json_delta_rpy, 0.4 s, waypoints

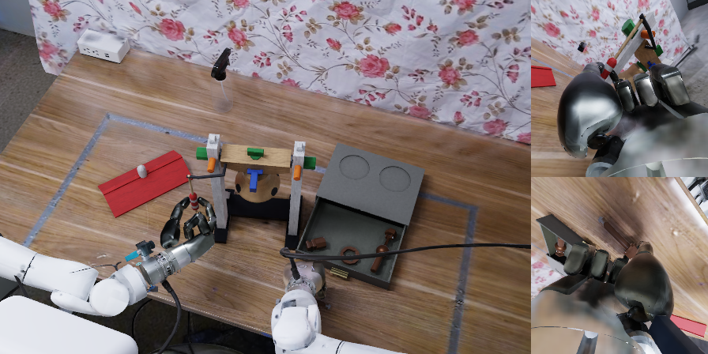R 427 -164 26, -1 7 -100, -100 3 1, 31, tips 1 -151 239, 1 -194 241, 9 -149 145, 31 -152 138, 49 -153 126. L 488 95 202, 92 36 18, 36 -93 1, 14, tips -30 159 223, -30 183 221, -17 159 128, 3 162 122, 21 171 111. Camera -113 -283 1311, 53 19 -83, 33 -94 0

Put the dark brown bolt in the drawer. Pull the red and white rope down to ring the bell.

{"right": {"position": {"x": 32.8, "y": -8.2, "z": 51.8}, "rotation": {"roll": 0.4, "pitch": 0.3, "yaw": 0.4}, "grip": 0.24, "middle": {"middle_x": -0.1, "middle_y": -0.1, "middle_z": -0.1}}, "left": {"position": {"x": 10.4, "y": 2.4, "z": -40.5}, "rotation": {"roll": 0.3, "pitch": 0.0, "yaw": 0.6}, "grip": 0.04, "little": {"little_x": -0.1, "little_y": 0.1, "little_z": -0.1}}}
